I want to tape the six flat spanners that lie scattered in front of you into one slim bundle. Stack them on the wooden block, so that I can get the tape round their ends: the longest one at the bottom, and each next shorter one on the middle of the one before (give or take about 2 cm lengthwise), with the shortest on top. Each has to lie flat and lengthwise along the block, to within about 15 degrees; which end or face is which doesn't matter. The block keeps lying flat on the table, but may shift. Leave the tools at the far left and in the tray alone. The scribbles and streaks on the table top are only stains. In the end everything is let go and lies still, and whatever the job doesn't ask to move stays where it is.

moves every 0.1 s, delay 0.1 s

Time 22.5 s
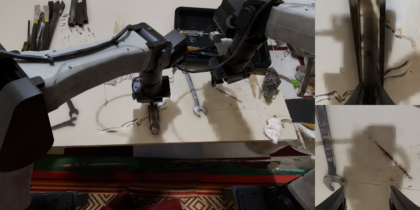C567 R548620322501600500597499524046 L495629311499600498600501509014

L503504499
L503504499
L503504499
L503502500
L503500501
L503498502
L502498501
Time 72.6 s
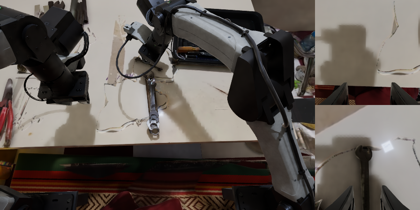C567 R489632354467592520547497588030 L446611303499600500600501510045

R498516501498498498500
R499521499497498498500
R500523499497498497500
R500523499497498498500
R499522499497498498500
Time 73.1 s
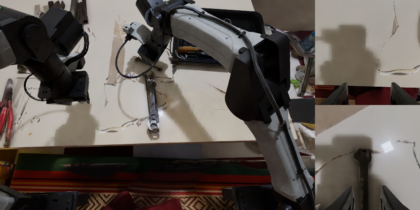C567 R489634354468593519547498588030 L446611303499600500600501510045

R499519499498498498500
R499518500498498498500
R499517500498498499500
R499516500
R499514500
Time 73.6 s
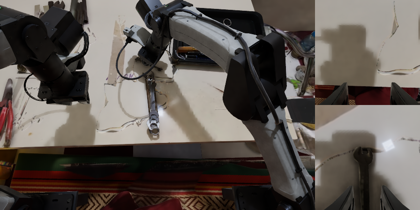C567 R489636354469593518547498588030 L446611303499600500600501510045

R499514500
R499514500
R499514500
R500512500
R500505500
R500504500
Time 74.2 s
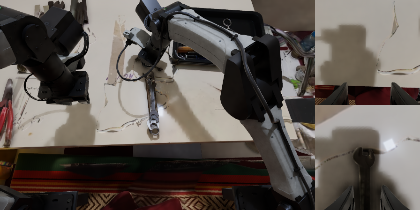C567 R488639354469593517545499589030 L446611303499600500600501510045

R501504500
R501504500
R502504499
R502504499
R502504499
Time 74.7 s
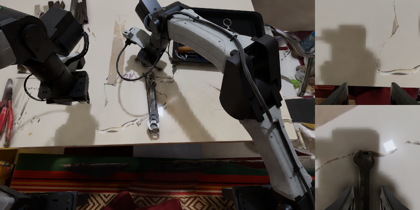C567 R488639355468593517545499589030 L446611303499600500600501510045

R502504499
R502504499
R502504499
R502504499
R502503499499500499471
R502503499499500499471
R503503500500501498491
R503503500500501498492
R503491500500501498492
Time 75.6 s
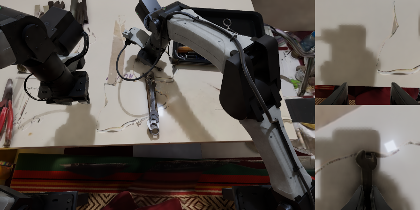C567 R487639354467593516544500590010 L446611303499600500600501510045

R503479500
R501468501502500500492
R498457505505500503492
R496448503505504503492
R496439498505508503492
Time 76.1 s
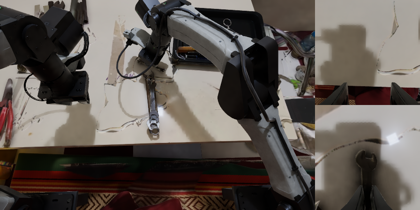C567 R491635351473596511545502589010 L446611303499600500600501510045

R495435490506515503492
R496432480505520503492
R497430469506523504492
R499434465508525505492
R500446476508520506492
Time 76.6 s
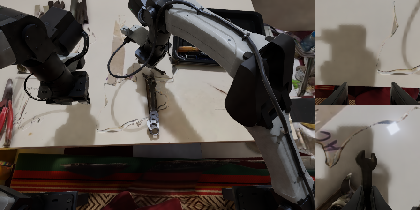C567 R491625341479597514561501579000 L446611303499600500600501510045

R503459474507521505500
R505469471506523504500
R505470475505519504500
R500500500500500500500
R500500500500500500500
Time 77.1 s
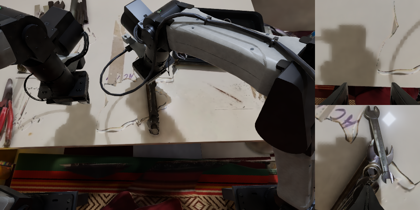C567 R492623329485597517574499567000 L446611303499600500600501510045

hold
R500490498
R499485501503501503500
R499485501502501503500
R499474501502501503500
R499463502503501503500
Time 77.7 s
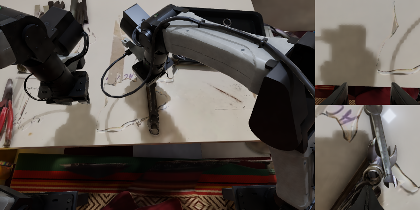C567 R494627329488598514573499568000 L446611303499600500600501510045

R502451503503503504500
R504443506504504505500
R513442503503506505515 L505501505500497499500
R520441503503507505515 L509502509499494498500
R517447505505507506511 L509503510499494498500
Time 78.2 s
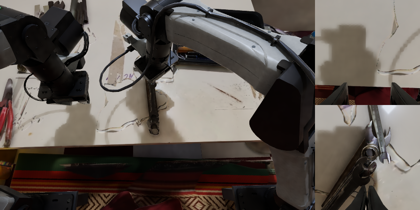C567 R500618326495600508575499566015 L446611303499600500599501511045

R521453505506507507516 L517505518499490497496
R528462500505507507516 L523507526499487496500
R528469497503506505508 L522506525499488496500
R530474498502506504516 L526505526499487496500
R530478495502505504516 L532502529499487495500
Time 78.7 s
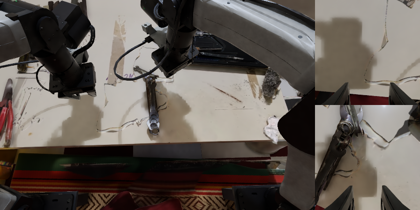C567 R511612326495600508580499560038 L450613310503600499597498524042

R529479494502505504508 L533502529499487496500
R530477495502505504500 L533503529497487496494
R531477495503505504500 L534503530496486495494
R528479495503504504500 L532504528497487496500
R529479495503504504500 L533505527497486496500
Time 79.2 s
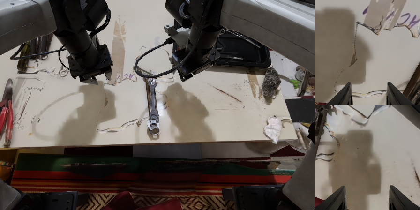C567 R525611322499600504585499553046 L461613324509600501592492539037

R530480495502504503500 L535504527496486496500
R527481495502503503500 L533505526496487496500
R525482495502503503500 L534507527496486495494
R524482493502503502500 L535507527495485495494
R520482493502503502500 L531507523496487496500
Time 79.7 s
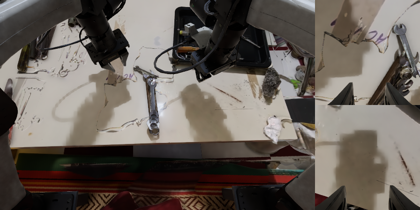C567 R536611321501600501588499548046 L472612335514599500583488554032

R517482494503503502500 L530514521497486494500
R514483495503502502500 L529519519497485493500
R511484496503501502500 L523519514497488495500
R507484498504501503500 L521523511496488495500
R504484498504500503500 L519523508495488495500
